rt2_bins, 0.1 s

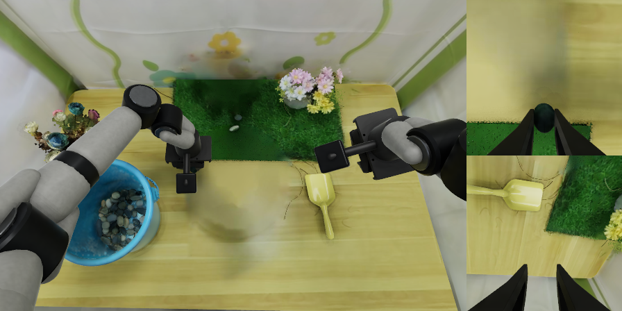R 391 -191 241, 15 0 -99, 96 25 14, 26. L 422 148 53, -20 2 -98, -4 100 3, 18. Camera 219 35 731, 33 2 -95, 1 -100 -2

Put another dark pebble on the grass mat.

0 128 128 128 128 128 128 181 136 130 128 128 125 136 219
